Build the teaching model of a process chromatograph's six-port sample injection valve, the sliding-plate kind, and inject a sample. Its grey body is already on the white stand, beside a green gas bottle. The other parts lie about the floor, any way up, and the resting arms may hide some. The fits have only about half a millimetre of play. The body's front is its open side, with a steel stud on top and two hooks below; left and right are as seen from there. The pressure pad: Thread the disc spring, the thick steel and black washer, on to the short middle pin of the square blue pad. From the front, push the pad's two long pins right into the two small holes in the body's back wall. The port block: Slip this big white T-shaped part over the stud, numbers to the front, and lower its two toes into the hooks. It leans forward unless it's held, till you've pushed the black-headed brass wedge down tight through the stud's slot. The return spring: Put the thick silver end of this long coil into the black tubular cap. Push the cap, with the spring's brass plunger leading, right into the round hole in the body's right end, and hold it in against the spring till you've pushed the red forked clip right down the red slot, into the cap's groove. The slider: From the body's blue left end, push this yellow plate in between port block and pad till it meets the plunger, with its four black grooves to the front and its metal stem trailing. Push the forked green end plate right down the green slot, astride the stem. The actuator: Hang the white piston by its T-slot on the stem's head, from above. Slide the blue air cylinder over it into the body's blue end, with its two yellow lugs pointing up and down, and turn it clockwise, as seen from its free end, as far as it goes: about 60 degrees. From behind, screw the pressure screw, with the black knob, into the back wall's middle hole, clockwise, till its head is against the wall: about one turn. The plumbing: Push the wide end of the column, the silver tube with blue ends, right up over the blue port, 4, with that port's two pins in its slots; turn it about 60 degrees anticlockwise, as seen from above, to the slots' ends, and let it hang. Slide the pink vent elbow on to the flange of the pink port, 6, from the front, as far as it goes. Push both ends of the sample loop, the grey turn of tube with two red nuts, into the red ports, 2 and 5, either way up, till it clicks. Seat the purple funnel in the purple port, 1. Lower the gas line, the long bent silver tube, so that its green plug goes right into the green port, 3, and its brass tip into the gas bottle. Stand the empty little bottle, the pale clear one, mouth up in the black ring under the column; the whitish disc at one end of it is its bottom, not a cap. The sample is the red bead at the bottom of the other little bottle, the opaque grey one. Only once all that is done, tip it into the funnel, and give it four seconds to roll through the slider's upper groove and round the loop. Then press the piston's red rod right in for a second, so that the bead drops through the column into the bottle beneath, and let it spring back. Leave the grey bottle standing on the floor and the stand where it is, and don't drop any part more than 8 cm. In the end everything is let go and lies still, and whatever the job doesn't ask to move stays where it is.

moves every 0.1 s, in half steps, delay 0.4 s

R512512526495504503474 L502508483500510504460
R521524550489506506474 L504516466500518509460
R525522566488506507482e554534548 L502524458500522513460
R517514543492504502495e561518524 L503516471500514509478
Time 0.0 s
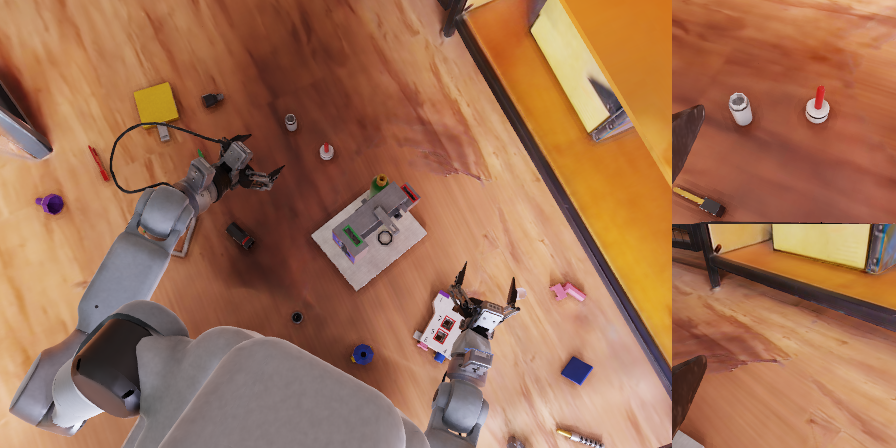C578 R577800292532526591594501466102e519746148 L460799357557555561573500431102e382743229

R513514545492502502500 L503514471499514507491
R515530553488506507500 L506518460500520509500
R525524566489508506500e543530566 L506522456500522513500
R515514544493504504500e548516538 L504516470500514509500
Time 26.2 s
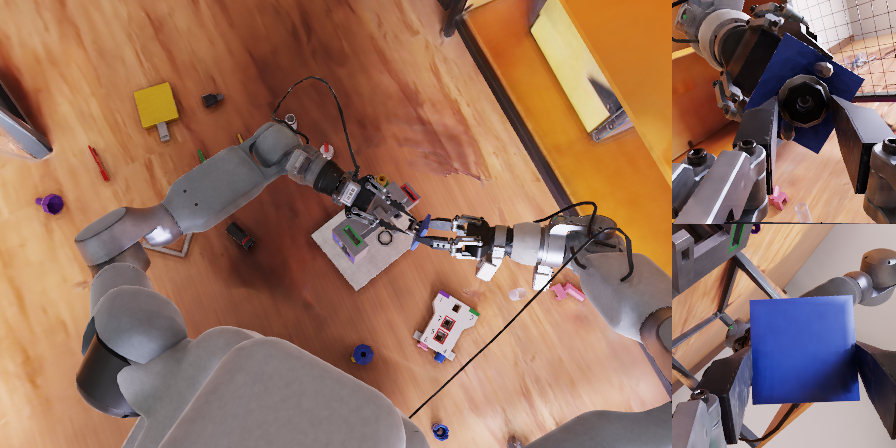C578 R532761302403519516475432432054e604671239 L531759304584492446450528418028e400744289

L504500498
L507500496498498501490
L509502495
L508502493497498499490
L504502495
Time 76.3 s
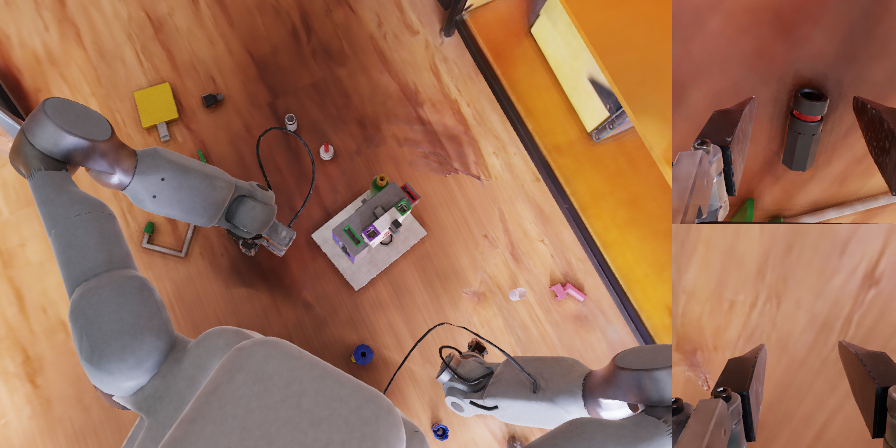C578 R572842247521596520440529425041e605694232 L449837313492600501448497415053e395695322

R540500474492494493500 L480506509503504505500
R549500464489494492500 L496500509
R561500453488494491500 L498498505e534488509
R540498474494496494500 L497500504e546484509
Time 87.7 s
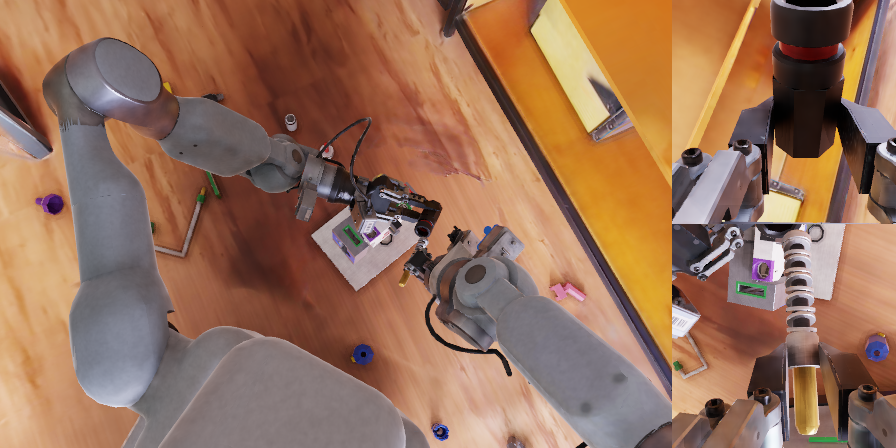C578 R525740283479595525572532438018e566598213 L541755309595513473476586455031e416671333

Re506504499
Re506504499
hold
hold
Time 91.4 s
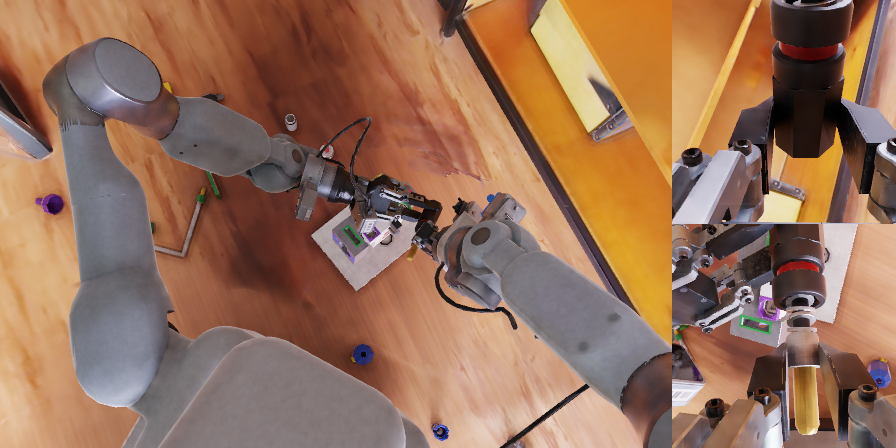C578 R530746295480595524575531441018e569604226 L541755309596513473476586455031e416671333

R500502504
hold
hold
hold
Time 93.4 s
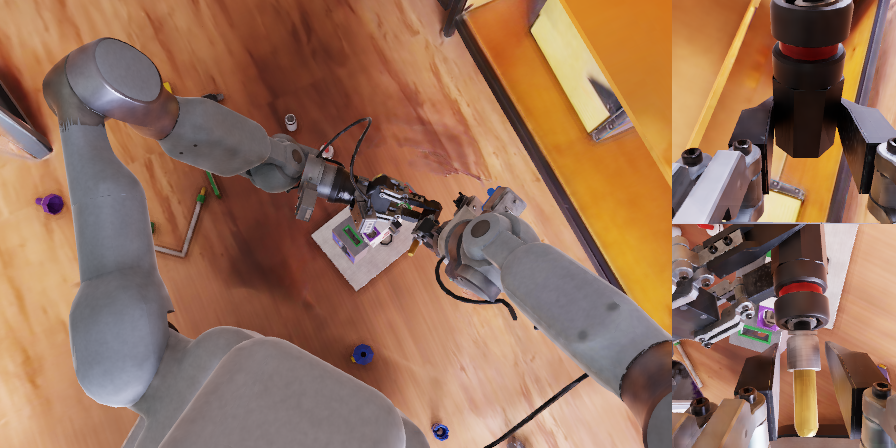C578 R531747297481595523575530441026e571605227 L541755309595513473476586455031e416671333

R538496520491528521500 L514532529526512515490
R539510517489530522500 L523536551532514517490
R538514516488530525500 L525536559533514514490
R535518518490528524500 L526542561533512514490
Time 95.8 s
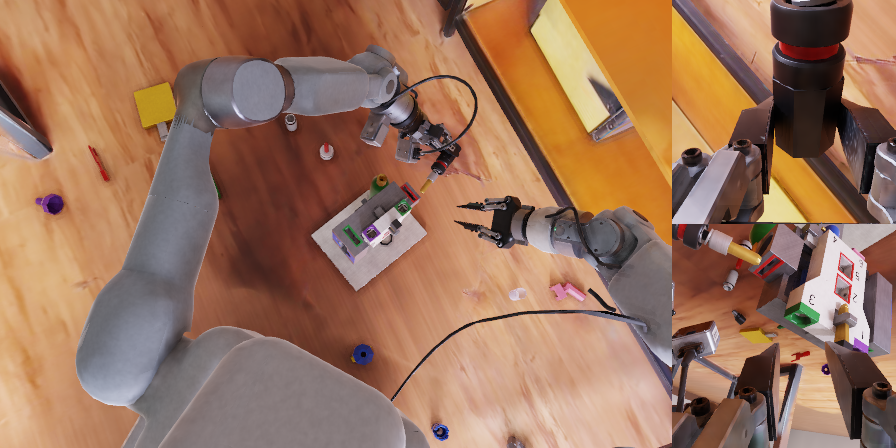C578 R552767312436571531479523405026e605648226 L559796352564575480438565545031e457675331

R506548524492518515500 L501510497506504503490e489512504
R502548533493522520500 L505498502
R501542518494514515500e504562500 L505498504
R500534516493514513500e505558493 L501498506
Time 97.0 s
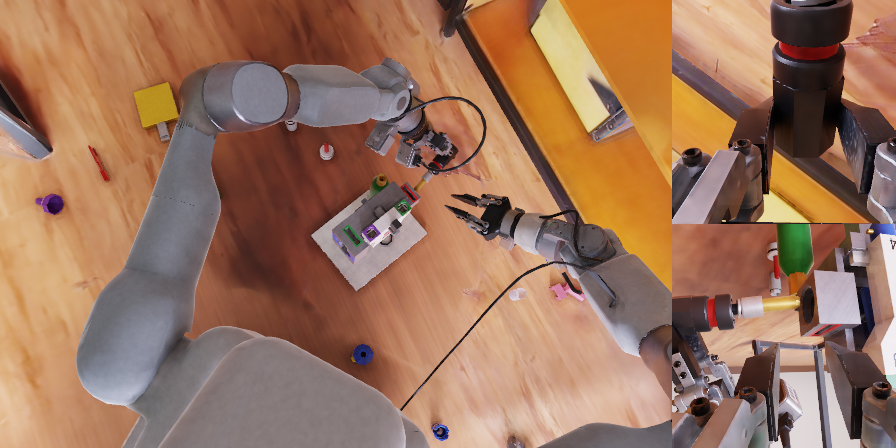C578 R554791325429553546443496418026e608681232 L559803354556582489437551559031e457679331

R503510510497508506500 Le488510502
R499510510498508505500 Le486512503
R498506505
R498500505
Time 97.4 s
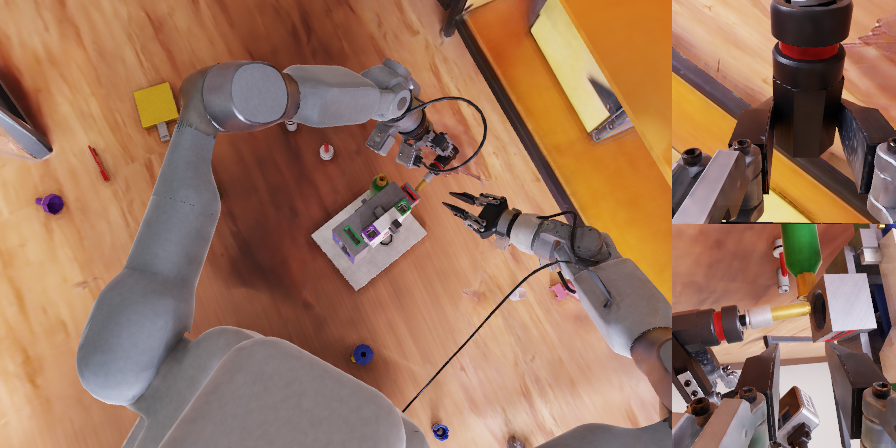C578 R553794327429551549439491421026e607686231 L559803354557582489437551559031e457679331

R501498506
R500498504
R500498504
R497498504
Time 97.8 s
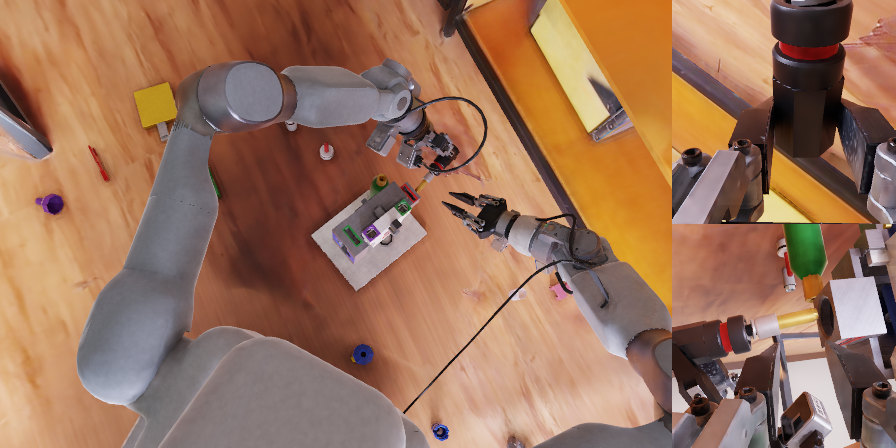C578 R554795327430549551436488424026e607688231 L559803354557582489437551559031e455680332

R497498504
R500498504
R500498504
R497498504
R497498504
R500498504
R500498504
R497498504 L497502490499506503490
R497498504 L492504481497514504490
R497498504 L494502476496516505490
R497498504 L493502479496514505490
R497498504 L493504479497514504490
R500498504 L492504481499512503490
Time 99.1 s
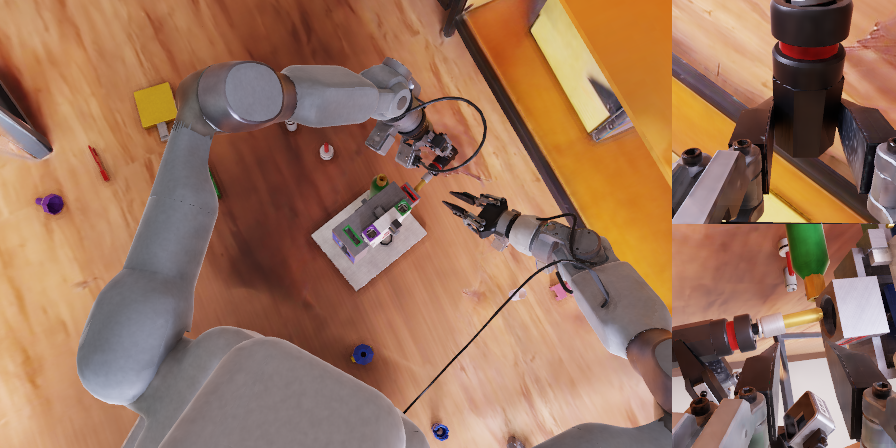C578 R554795328430550551436488424026e607688231 L558803353555582487439551560031e456680332

R500498504 L489502483499506503490
L487498484
L492498489
L493498490
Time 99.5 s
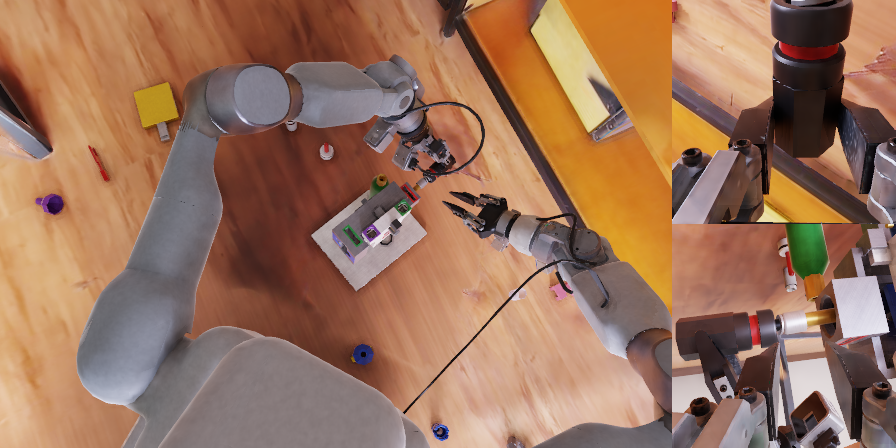C578 R554795328430549551436488424026e607688231 L557804348551583480444551565031e458680331

L492498489
L490498490
L493498490
L493498492
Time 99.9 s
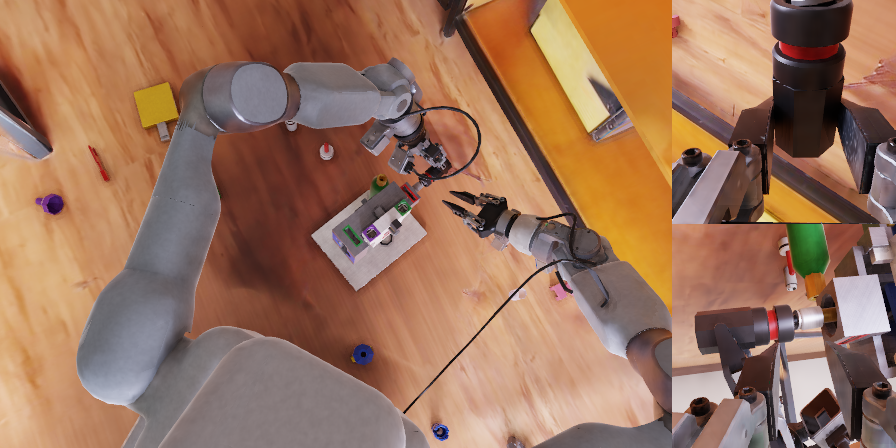C578 R554795328430549551436488424027e607688231 L554804346550584478444550566031e457679331

L493498492
L494500494
L498500496
hold
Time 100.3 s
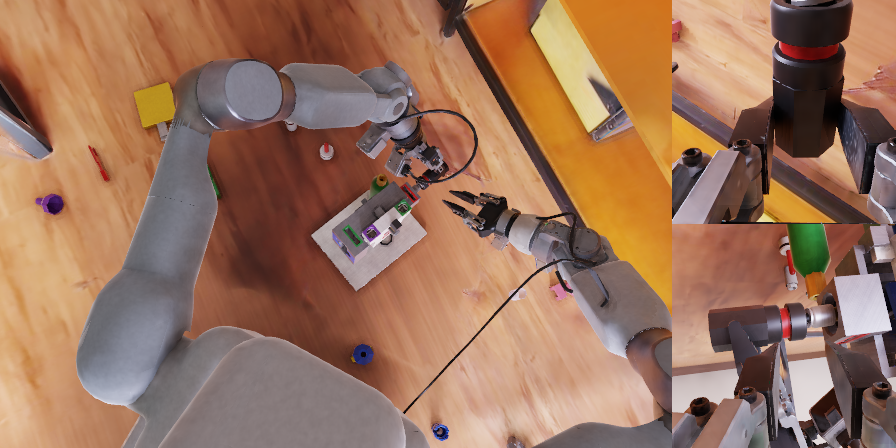C578 R554795328430549551436489424027e607688231 L553804344550584478444550566031e455678332

hold
L493500492
L487502489
L490502490
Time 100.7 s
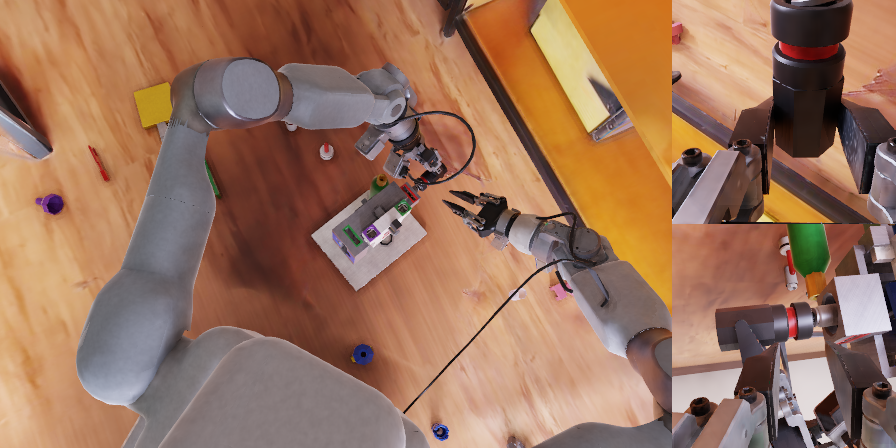C578 R554795328430549551436489424027e607688231 L552804344550584478444550566031e454678332

L493502490
L490500490
L491502491
L493502492
L494500494
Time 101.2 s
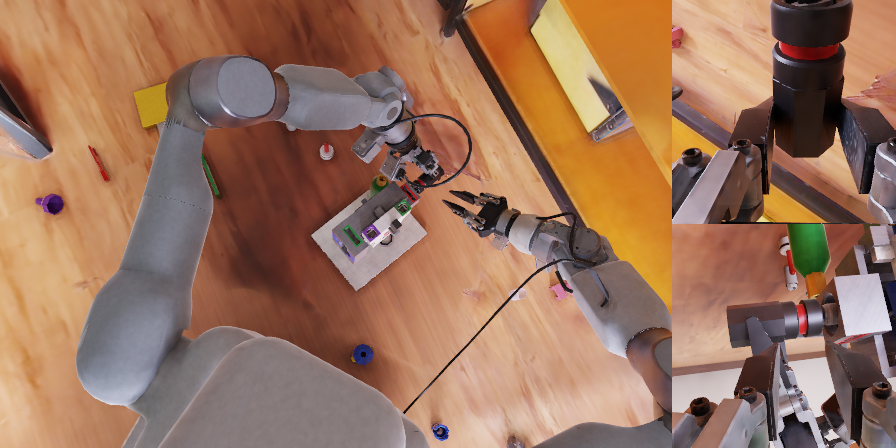C578 R554795328430549551436489424027e607688231 L550804342550584478444550566031e453677332

L493500495
L493500495
L494500494
L494500494
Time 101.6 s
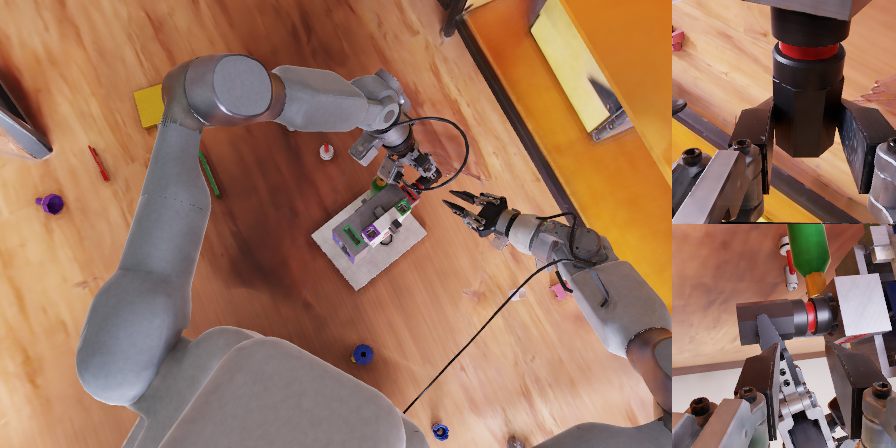C578 R554795328430549551436489424027e607688231 L549804341550584478444550566031e452677333

L495500496
L496500497
hold
hold
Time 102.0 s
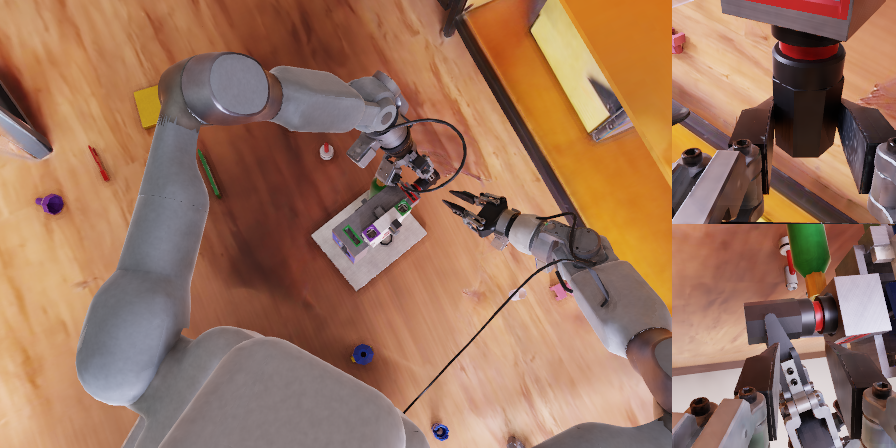C578 R554795328430549551436489424027e607688231 L548804340550584478444551566031e451676333

hold
R505510527500500500474 L497500499502502499490
R514518554500500500474 L496500497
R515518553502502499484 L494500497
R511522546 L494500497
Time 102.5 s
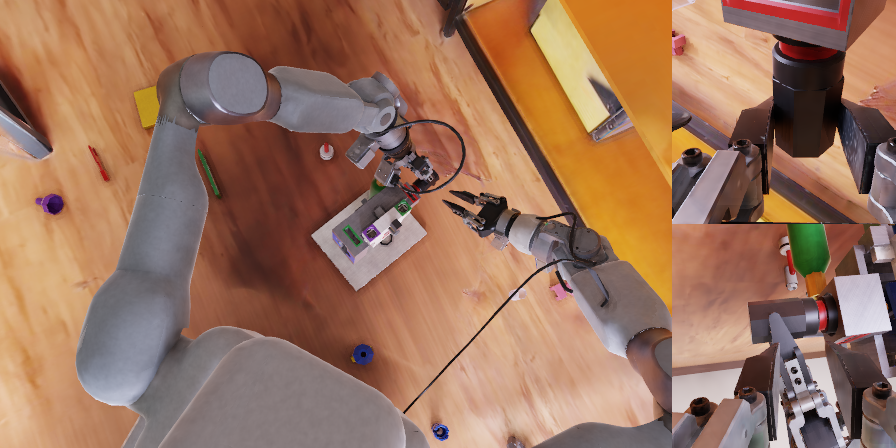C578 R554795328430549551436489424027e607689232 L548804340550584478444551566031e450676333

R499526539 L495500496
R492520536 L496500497
R489516522 L496500497
R489514513 L496500497
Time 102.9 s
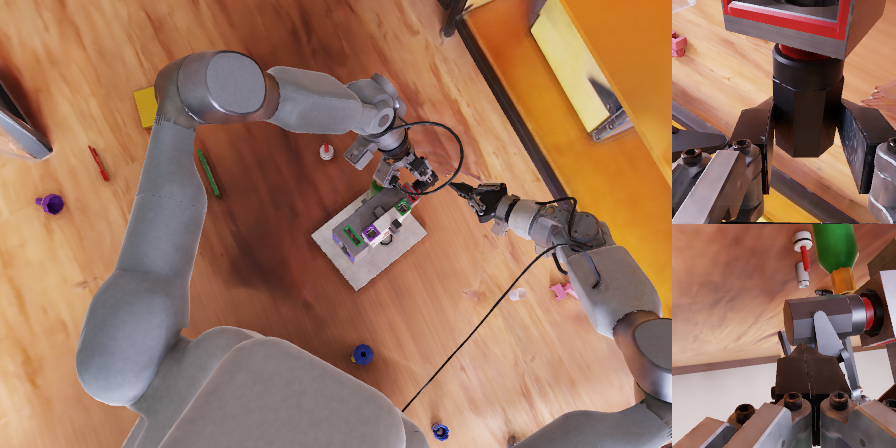C578 R555798337430549552436489424000e603693237 L547804339550584478445550567031e450676333

R484514509
R489510508 L497500499500502500490
R490508507e496516497
R494506506e497516495 L497500499
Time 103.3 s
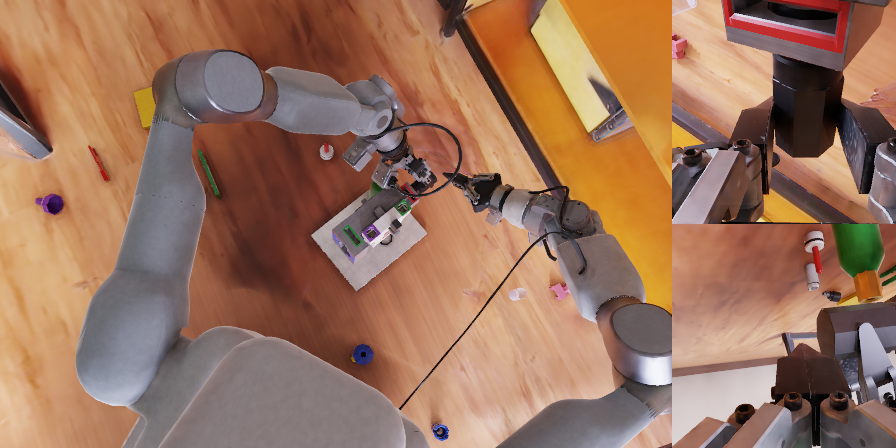C578 R553801343430549552436489424000e599698242 L546804338550584478445550567031e449675333

R493504504 L496500497
R495506498 L495500496
R494504497 L496500497
R495504496
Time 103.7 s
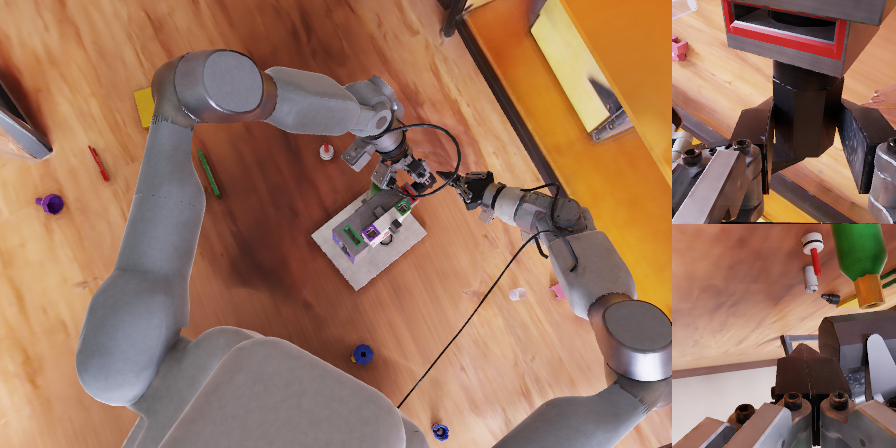C578 R550803344430549552436489424000e598700243 L546804338550584478446550567031e449675333

R501504497
R502504499
R504502498
hold
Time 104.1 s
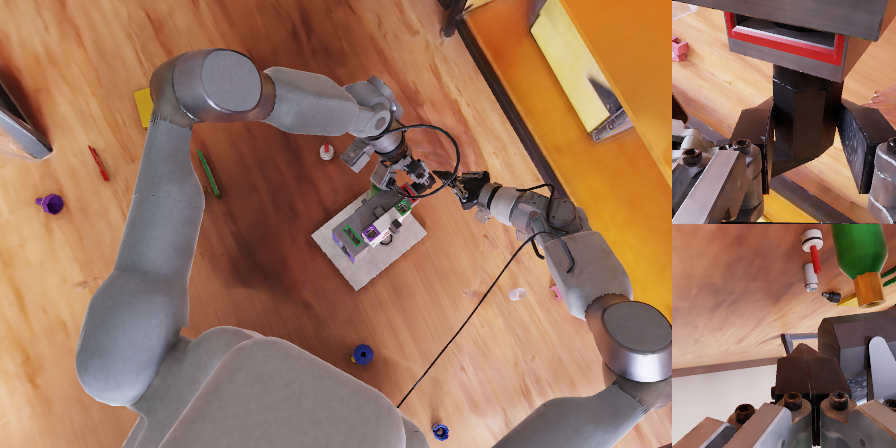C578 R548804344430549552436489424000e598701243 L546804338550584478446550567031e449675333

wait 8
R496500497
R492500493
R488500491
R489500492
R489500492 L497502499
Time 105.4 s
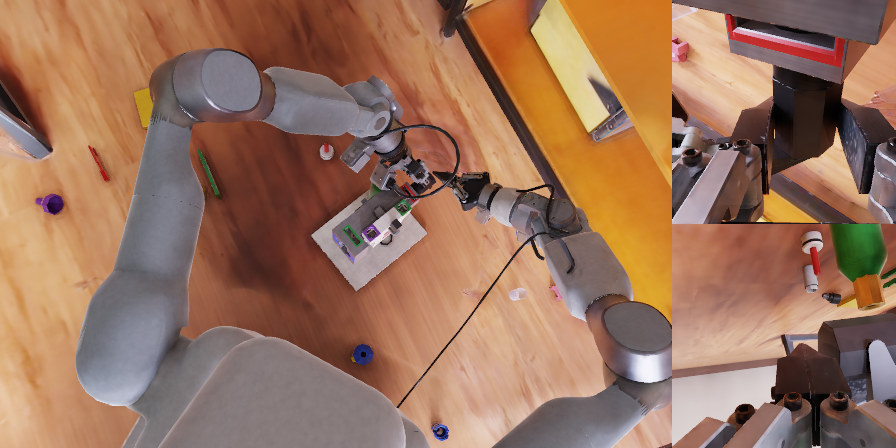C578 R548804344430549552436489424000e598700243 L545804338550584478446550567031e448675333

R492500493 L496502497
R491500491 L494500497
R489500492 L494500497
R489498492 L496500497
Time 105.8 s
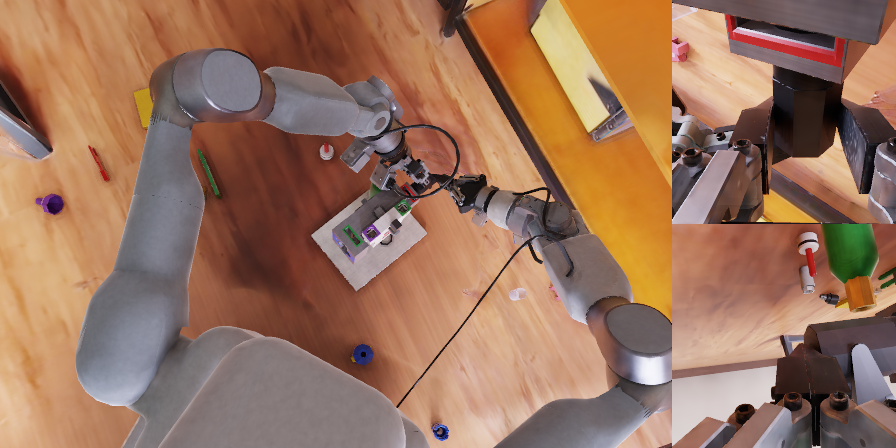C578 R546804343430549552435489424000e598700242 L545804338550584478446550567031e448675333

R488498491 L496500497
R484500488e503508489 L494500497
R480502488e503510489 L492502493
R481500490 L496500497
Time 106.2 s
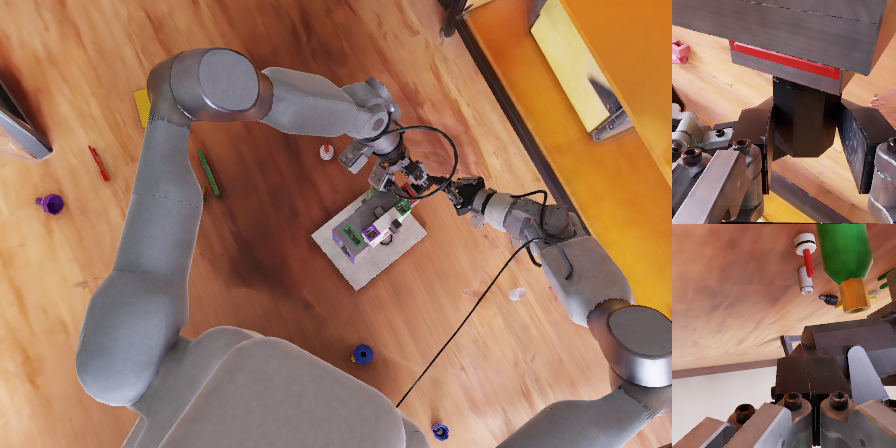C578 R546804342431549553435489425000e599699241 L545804337550584478446550567031e448674333

R483500489 L497500499
R484500491
R485500492
R485500492
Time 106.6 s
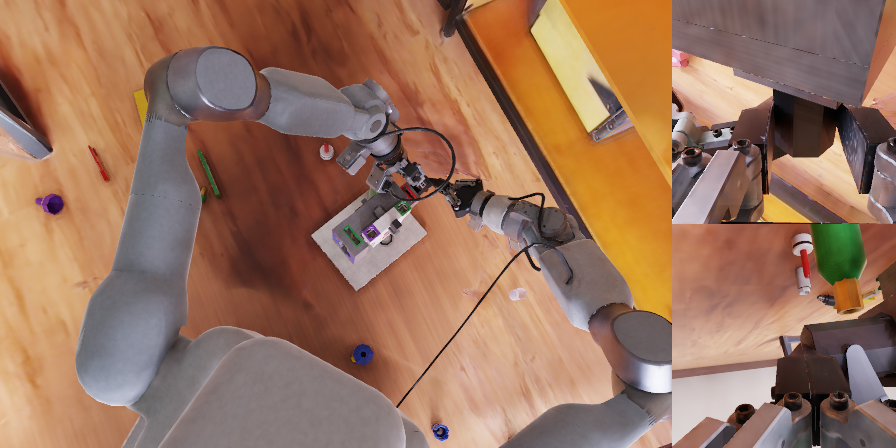C578 R544804340431549553435490425000e600700240 L543804336550584478446550567031e447674334

R484500491
R484500491
R485500492
R485502492
R485502492
R485502492
R485502492
R485502492
R485502492
R485500492
R485500492 L500500500500500500514
R486502492 L500500500500500500510
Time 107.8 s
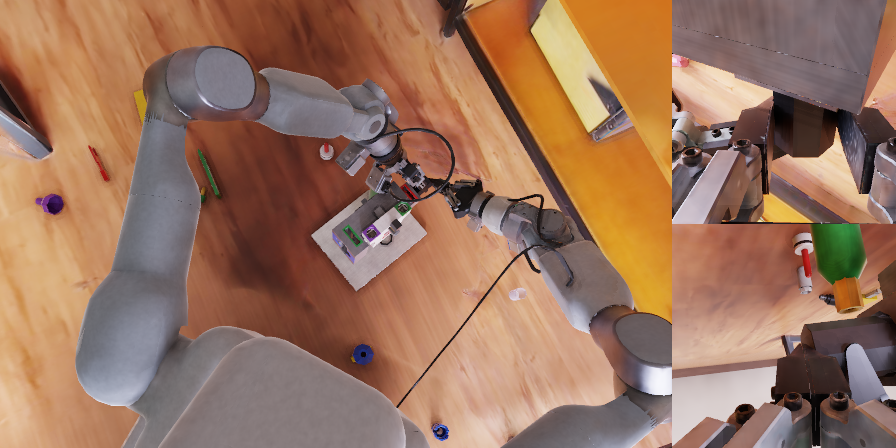C578 R544804340432549554434490425000e600699239 L543804336550584478446550567031e447674334

R486502492 L500500500500500500508
R485500492 L505498502
R485500492 L507498501
R485500492 L507498501
R485500492 L507498501
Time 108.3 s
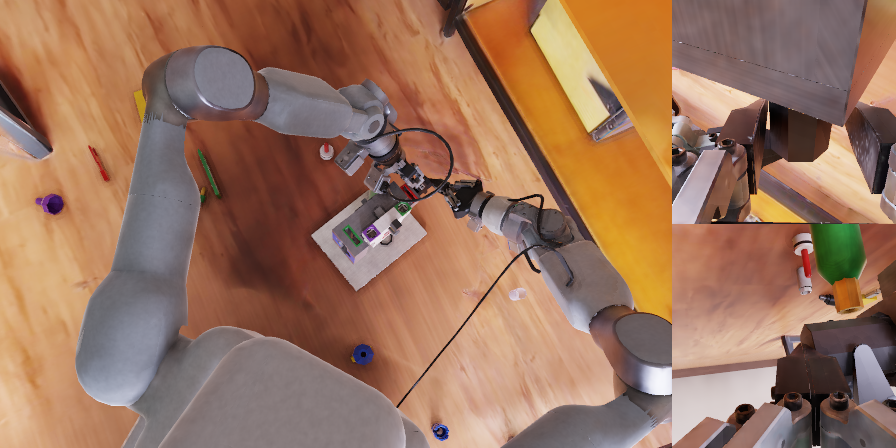C578 R544804340432550553434490425000e600699239 L542804336550584478446550567040e446674334

R485500492 L507498501
R485500492 L505498502
R485500492 L505498502
R485500492 L504500500
R485500492 L504500500
R485500492 L503498501
R485500492 L504498503
R485500492 L503500501
R485500492
R485500492 L503498501
R485500492 L503498501
R485500492
R485500492 L504500500
R485500492 L497488504
R485500492 L489476506
R485500492 L464452522503496496500
R485500492 L439436531503494494500
R485500492 L431448536504492491493
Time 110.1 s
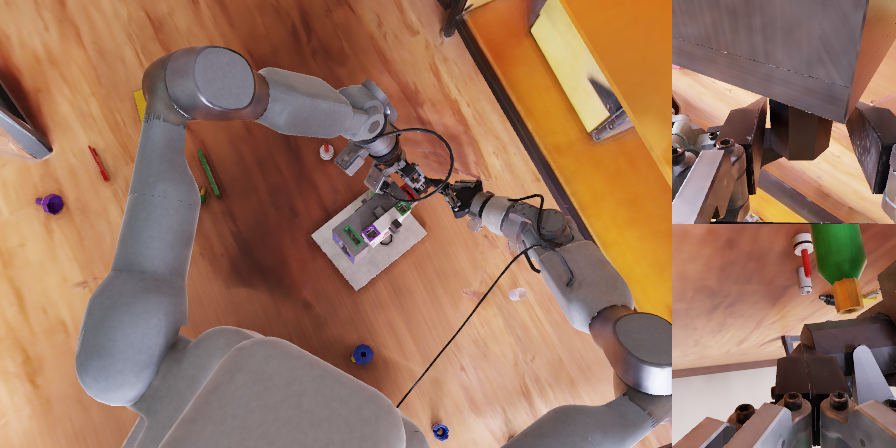C578 R544804340432550553434490425000e600699239 L542804336550584478446550567040e445673334

R485500492 L440464528503490489493
R485500492 L440476524503490489495
R485500492 L462484514502494495500
R485500492 L458488511502494495500e441504491
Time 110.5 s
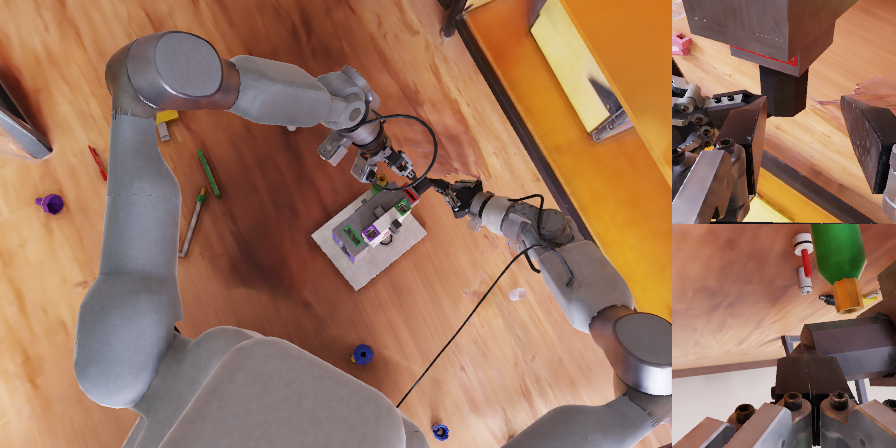C578 R544804340432550553434490425000e600699239 L534794341554582481445551567039e435667334

R485500492 L447484515502492492500e422506486
R485500492 L432486526502486492500
R485500492 L465490510502492495500
R485500492 L459494504500492496500
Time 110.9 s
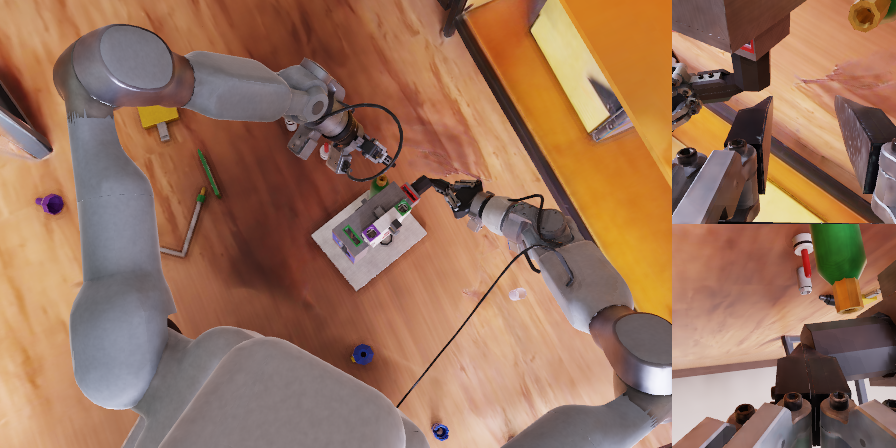C578 R544804340432550553434490425000e600699239 L524790346559579486445553565034e421663333

R485500492 L444496506502490495500
R485500492 L424502512503488496500
R485500492 L455500502501494497500
R485500492 L459504500501492497500e452510478
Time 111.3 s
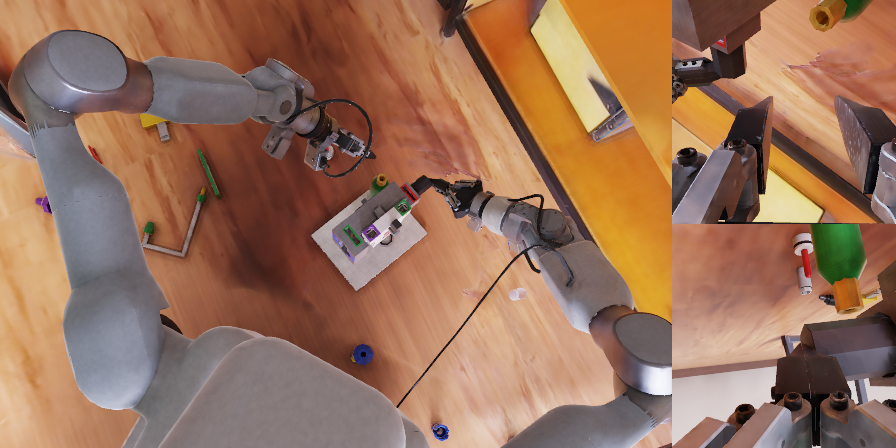C578 R544804340432550553434490425000e600699239 L513787350564577492443554562034e407664329

R485500492 L444508498502490499500
R485500492 L427514499500488500500
R485500492 L457508496500494500500
R485500492 L458510498502494499500
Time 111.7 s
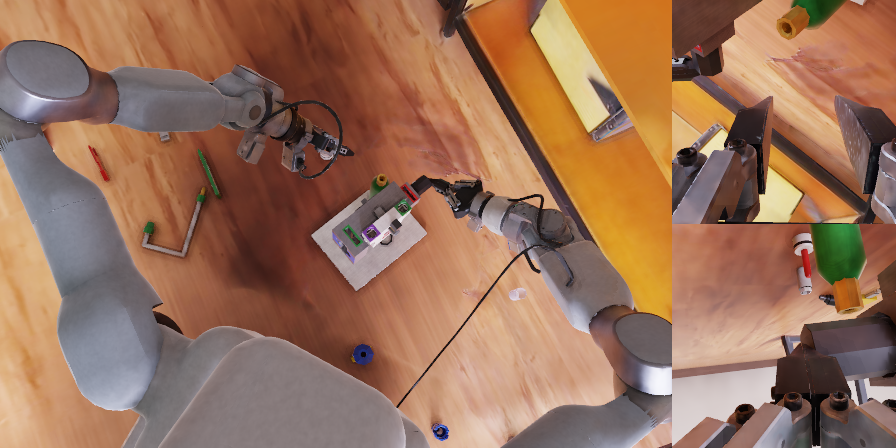C578 R544804340432550553434490425000e600699239 L502787351566575497440555559034e396664325

R485500492 L445514496504492498500
R485500492 L426524495501488502500
R485500492 L456514494500492500500
R485500492 L460512497502492499500e463516470
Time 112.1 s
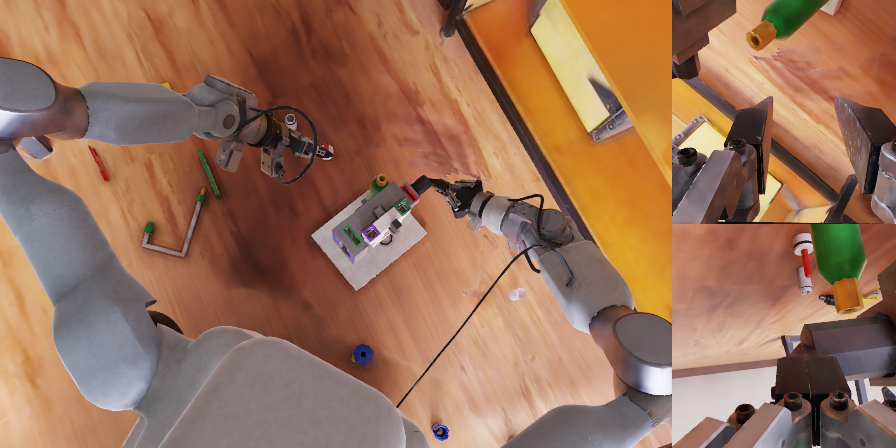C578 R544804340432550553434490425000e600699239 L491789351566575502437554556034e386666320

R485500492 L445518496503492501500e454520461
R485500492 L429528495504488503500
R485500492 L460516497503492501500
R485500492 L456518494503494501500
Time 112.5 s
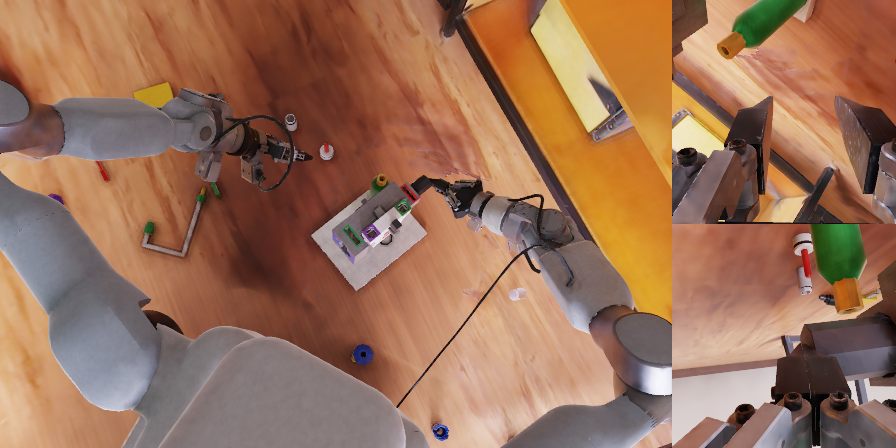C578 R544804340432550553434490425000e600699239 L479793351566575508434553552034e378668314

R485500492 L443522499504492500500
R485500492 L427530499503486501500
R485500492 L454520500503492501500
R485500492 L454518503505492502500
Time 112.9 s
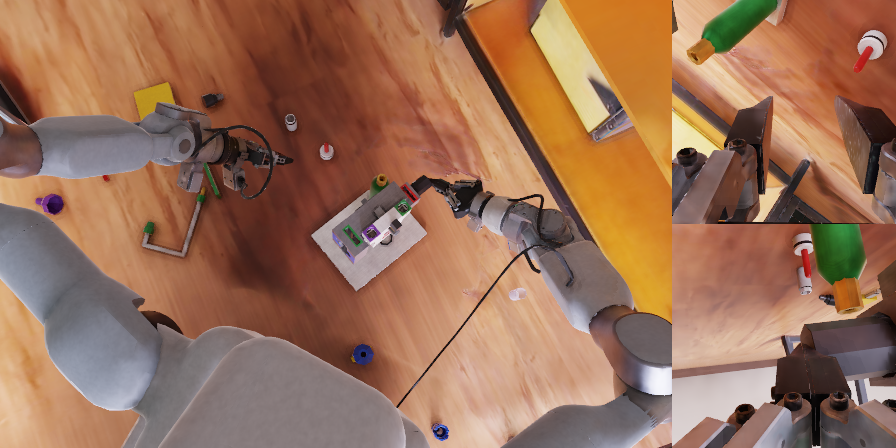C578 R544804340432550553434490425000e600699239 L469796351565575514430551550034e370671307

R485500492 L441518509507488501500
R485500492 L425528504505484502500
R485500492 L452520503504490503500
R485500492 L452518503504490503500
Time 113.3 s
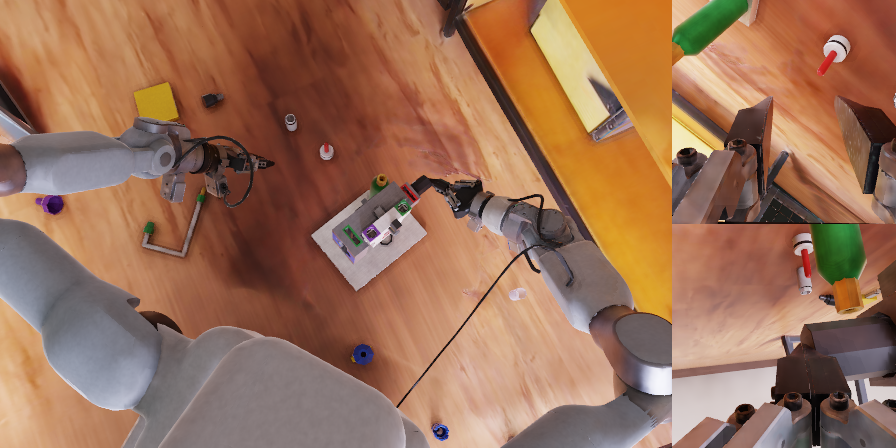C578 R544804340432550553434490425000e600699239 L458800351564574520427550547034e365673301

R485500492 L439520510507486505500
R485500492 L424530507506482506500
R485500492 L454518503504490503500
R485500492 L451520502503488505500
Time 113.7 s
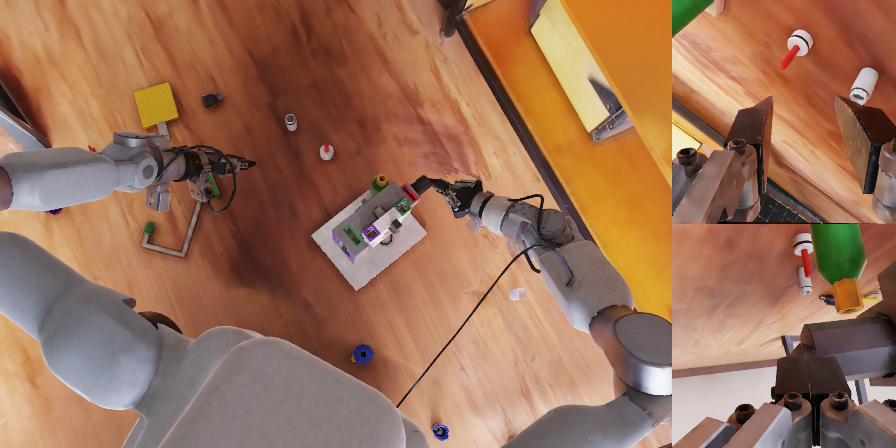C578 R544804340432550553434490425000e600699239 L447804352561574528423548543033e361674295

R485500492 L438524504505482509500
R485500492 L426532497506478511500
R485500492 L454520495503488505500
R485500492 L456522490499488507500
